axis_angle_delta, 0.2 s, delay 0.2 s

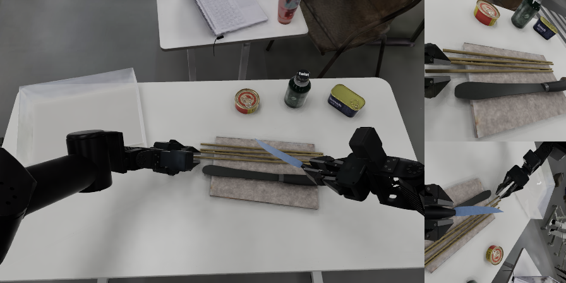R 439 -237 188, 46 61 -64, 80 -60 1, 19. L 545 37 39, 32 -66 -68, -87 8 -49, 16. Camera 145 -1 873, 47 -2 -88, -2 -100 0

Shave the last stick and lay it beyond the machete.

right position: 0.6 3.2 -5.4; rotation: 0.04 0.02 1.00 13.8; gripper: 0.0
left position: -0.8 3.5 5.1; rotation: 0.02 -1.00 -0.09 0.7; gripper: 5.7
